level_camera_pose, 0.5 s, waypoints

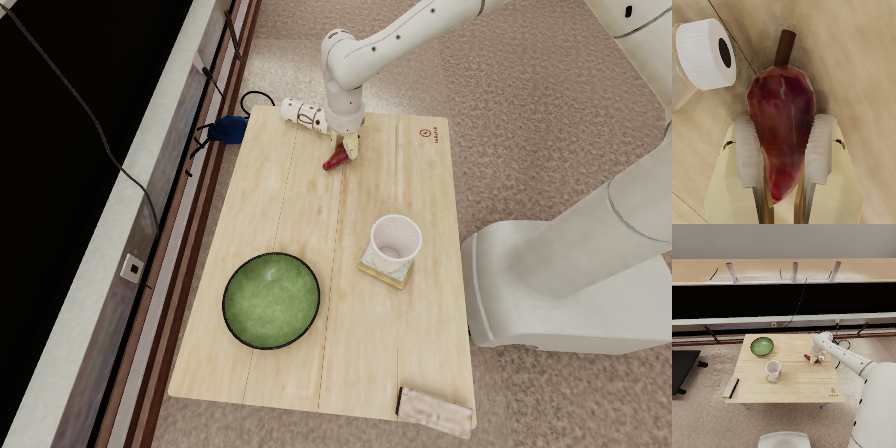R 20 683 581, -1 100 0, 82 1 -57, 47. Camera 703, 0 89 46, 100 0 0
R505671395499600500582501443047

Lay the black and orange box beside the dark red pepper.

R505666395500600500582500443085
